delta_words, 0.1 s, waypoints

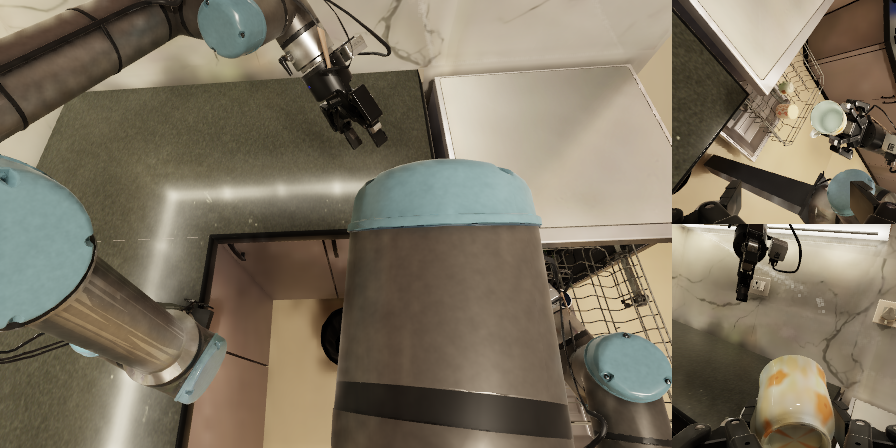R 225 630 272, -42 12 90, 86 -25 44, 61. L 25 523 419, 50 70 -50, 46 -71 -53, 88. Camera 1662, -6 89 44, 100 7 0

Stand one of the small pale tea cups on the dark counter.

R up 1 away 1 tipaway 0 close 41 L right 91 down 40 near 43 tipnear 14 cw 6 tipright 7
